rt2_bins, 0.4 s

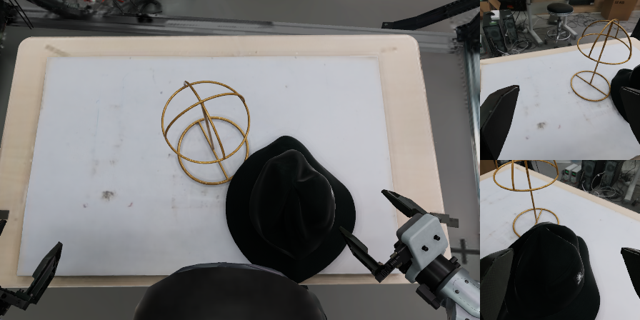R 210 -178 278, 71 60 -37, 65 -76 -1, 82. L 152 290 328, 91 -32 -27, -32 -94 5, 82. Camera 111 7 860, 29 1 -96, 3 -100 0

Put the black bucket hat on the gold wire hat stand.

0 136 147 111 125 131 143 0 128 128 128 128 128 128 0
